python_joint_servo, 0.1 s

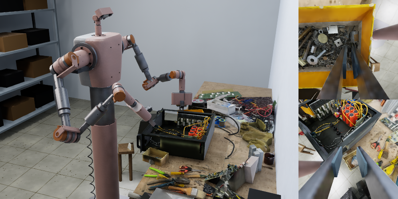R joints 123 -58 -95 -110 61 99 -18, 453 -294 211, 44 47 -77, 73 -68 0, 27. L joints -111 -79 125 -101 -27 103 30, 478 278 35, 5 -15 -99, -95 -33 0, 8. Camera 941 -1678 879, -32 88 -34, 94 34 0
right.servo_j([2.155, -1.020, -1.665, -1.919, 1.058, 1.722, -0.313])
right.gripper.move(0.027)
left.servo_j([-1.939, -1.381, 2.188, -1.760, -0.470, 1.802, 0.520])
left.gripper.move(0.008)

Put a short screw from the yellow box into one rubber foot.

right.gripper.move(0.026)
left.servo_j([-1.935, -1.379, 2.190, -1.756, -0.468, 1.794, 0.528])
left.gripper.move(0.007)
